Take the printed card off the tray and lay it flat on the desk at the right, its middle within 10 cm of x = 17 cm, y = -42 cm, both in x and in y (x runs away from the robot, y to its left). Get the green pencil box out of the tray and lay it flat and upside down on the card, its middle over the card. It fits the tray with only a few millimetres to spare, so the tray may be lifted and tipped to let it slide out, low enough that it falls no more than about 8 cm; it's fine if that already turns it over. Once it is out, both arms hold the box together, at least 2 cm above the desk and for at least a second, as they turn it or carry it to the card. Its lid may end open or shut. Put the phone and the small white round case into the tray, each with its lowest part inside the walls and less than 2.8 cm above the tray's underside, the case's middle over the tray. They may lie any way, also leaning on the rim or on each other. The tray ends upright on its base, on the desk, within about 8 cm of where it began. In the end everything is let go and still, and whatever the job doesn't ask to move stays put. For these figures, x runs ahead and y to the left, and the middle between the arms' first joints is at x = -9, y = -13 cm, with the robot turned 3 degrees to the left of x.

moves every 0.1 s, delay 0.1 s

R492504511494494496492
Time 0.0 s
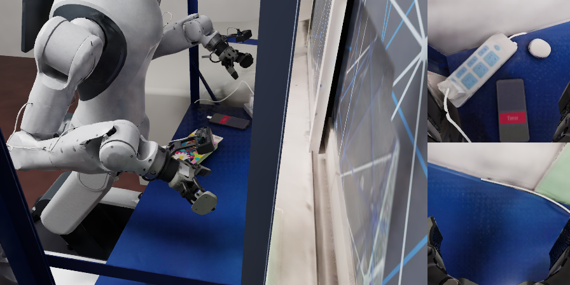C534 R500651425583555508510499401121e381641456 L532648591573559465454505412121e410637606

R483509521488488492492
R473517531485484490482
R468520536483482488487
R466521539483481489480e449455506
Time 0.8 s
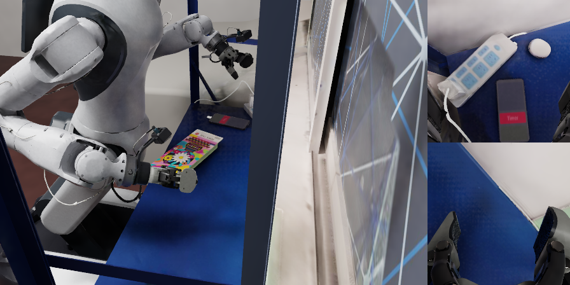C534 R483660447591532527541444428081e357620462 L532648591573559465454505412121e410637606

R462525544481477490487
R466521539482479489481
R467521538481480489487
R468520538481480488480
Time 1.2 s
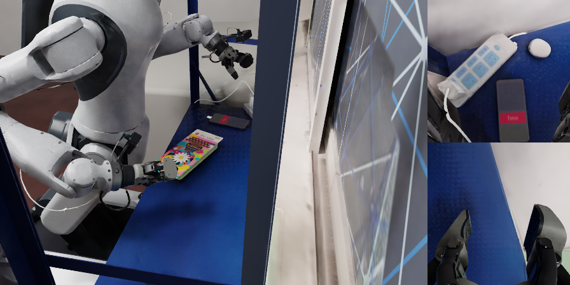C534 R469668464584526547545418465058e351610455 L532648591573559465454505412121e410637606

R468518538481479488486
R468518538481479488480
R469518538481480487487
R473516533484483489484e500494486
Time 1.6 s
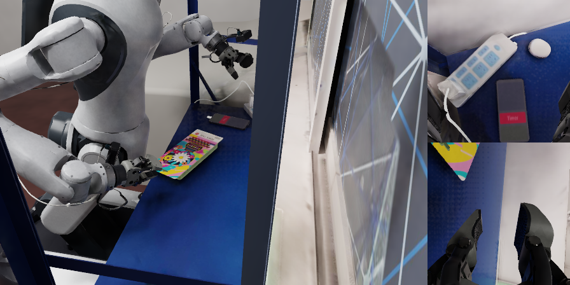C534 R455677481571528565529405510030e351606448 L532648591573559465454505412121e410637606

R477513527487486491490e518481424
R485507516493491496494
R485504512498492500500e511491465
R495501504
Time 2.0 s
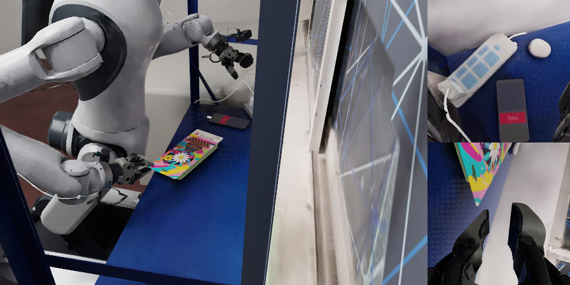C534 R450680487566530569519405523021e354603435 L532648591573559465454505412121e410637606

R497501501e499500501
Re497501506
hold
hold
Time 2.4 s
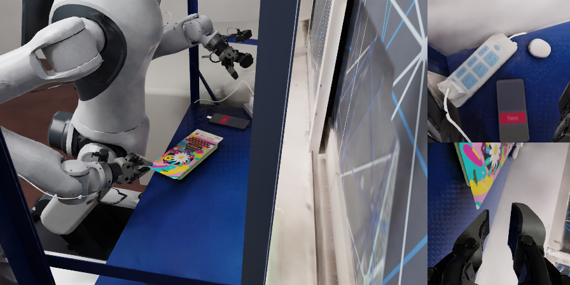C534 R449680488565530570519405524021e356603432 L532648591573559465454505412121e410637606

hold
R503509502
R506517505
R508526508500498500500
R509532510500497500500
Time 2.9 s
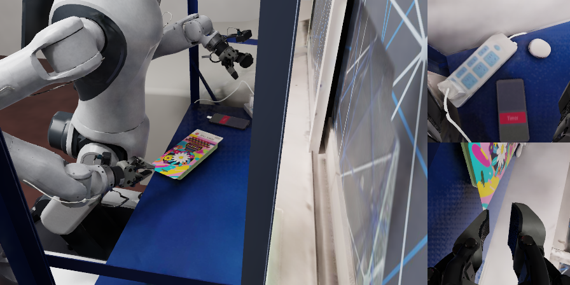C534 R451685489565531569520405523021e360606428 L532648591573559465454505412121e410637606

R513525511e527525486
R514515512
R511507511
R509504508
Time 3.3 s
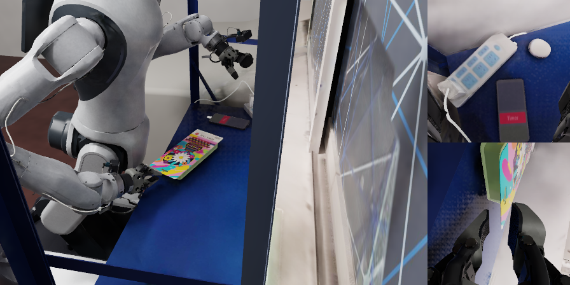C534 R455693493564531571519405524021e368614423 L532648591573559465454505412121e410637606

R505502505500499500480
R502501501500499500480
R501500500500500500491
hold
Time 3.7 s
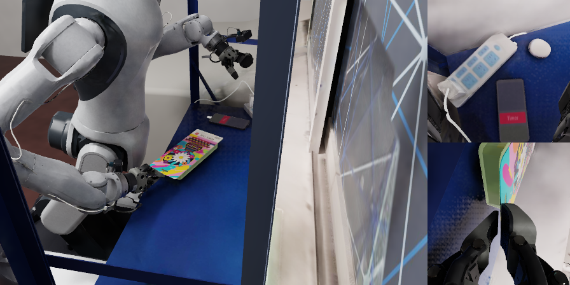C534 R457694494563530571519405524002e370615422 L532648591573559465454505412121e410637606

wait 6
R498491497
R495481493
R492479476500501500499
R490482461500502500499e513463465
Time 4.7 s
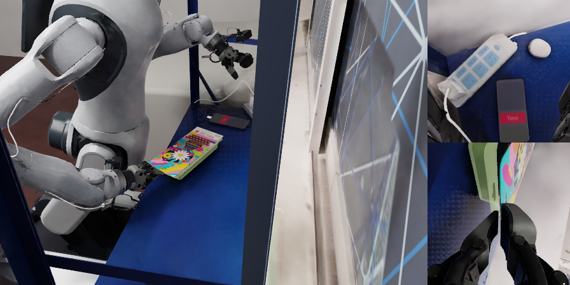C534 R456688490565530570520405523002e371610418 L532648591573559465454505412121e410637606

R489493450499502500499e518466466
R488502447499501500499
R489506442498503501499
R489506442498504501499
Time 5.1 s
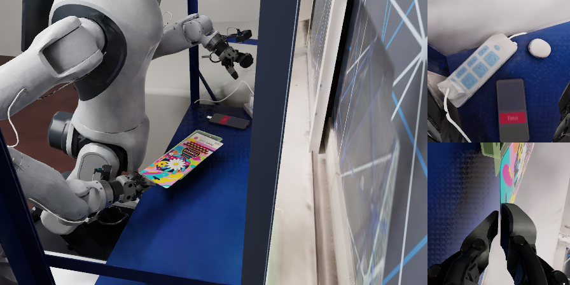C534 R452687469569530566520404521002e376599408 L532648591573559465454505412121e410637606

R489506443499503501499
R490506443499503501499
R491506442498503500499e502494498
R491506442498503500499e483503511
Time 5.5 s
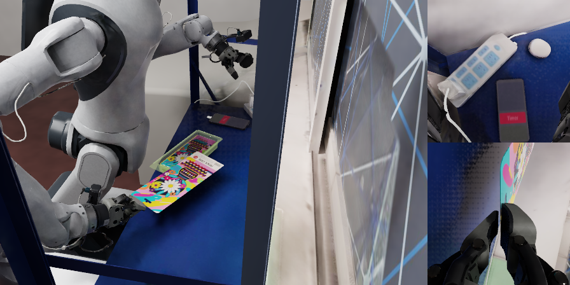C534 R449688446572530563522405521002e379594404 L532648591573559465454505412121e410637606

R492505442499505500499
R493504443499506499499
R496512458497504500499e487518515
R500519471495503502499
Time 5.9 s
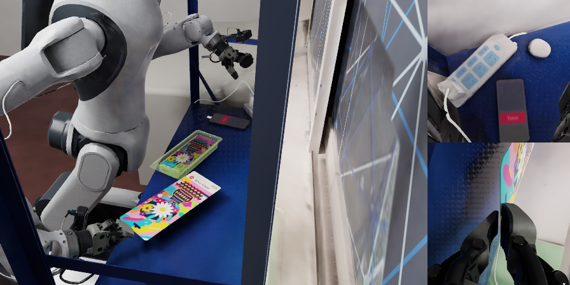C534 R445691427574532559524405520002e375597408 L532648591573559465454505412121e410637606

R502517486496502502499
R501515496497500502499e491516514
R501508500e490512513
R503500497
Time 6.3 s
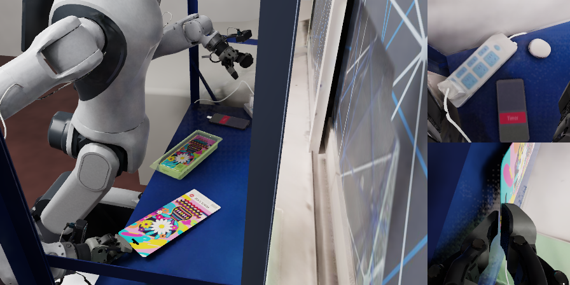C534 R445698422574537556529407524002e372603412 L532648591573559465454505412121e410637606

R501499499
hold
hold
hold
R501499500499500499514
